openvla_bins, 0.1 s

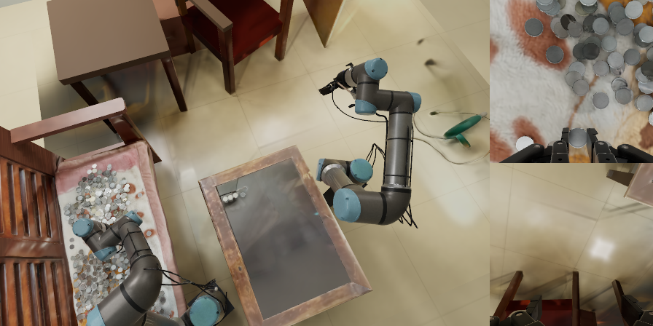R 374 -350 1284, -30 -6 95, -78 60 -20, 87. L -665 358 1430, -4 32 95, -77 59 -24, 23. Camera 1505, 0 -37 -93

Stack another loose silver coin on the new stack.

128 128 128 128 128 128 255 136 118 130 128 131 135 0
